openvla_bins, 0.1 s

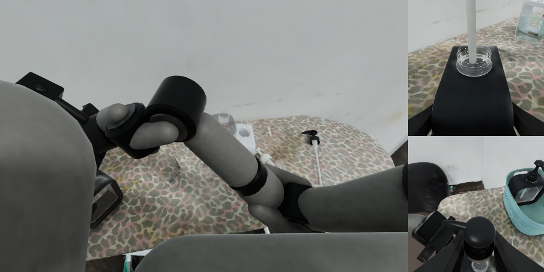R -254 27 343, -90 29 33, 3 -72 70, 30. L -264 146 444, 51 -44 74, 85 39 -35, 50. Base. Camera 509, 0 -70 -72

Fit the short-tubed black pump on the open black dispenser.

129 131 133 127 129 129 0 128 128 128 128 128 128 114 128 128 128
